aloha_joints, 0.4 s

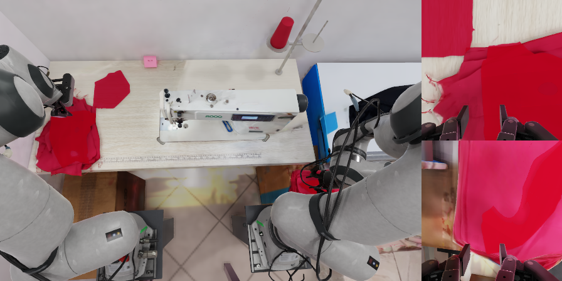R joints -37 25 -9 -157 71 164 -35, 166 -497 -55, 5 22 -97, -99 -14 -8, 44. L joints 17 27 11 -122 -10 149 121, 504 553 50, 0 0 -100, -100 -5 0, 45. Camera 67 8 919, 30 -6 -95, -5 -100 5
[0.290, 0.477, 0.197, -2.132, -0.168, 2.597, 2.120, 0.50, -0.641, 0.436, -0.159, -2.744, 1.236, 2.866, -0.612, 0.49]

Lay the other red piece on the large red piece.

[0.232, 0.395, 0.219, -2.137, -0.138, 2.521, 1.999, 0.50, -0.636, 0.427, -0.166, -2.748, 1.221, 2.863, -0.599, 0.49]
